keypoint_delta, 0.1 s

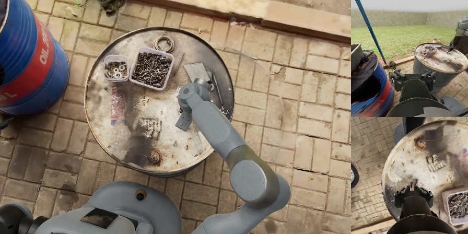R 54 1298 247, -1 100 0, -86 0 52, 16. L -585 1142 255, 52 57 63, 77 -1 -63, 102. Camera 1327, 0 98 19, 100 0 0

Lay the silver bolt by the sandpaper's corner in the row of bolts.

R499511499505499497497499502
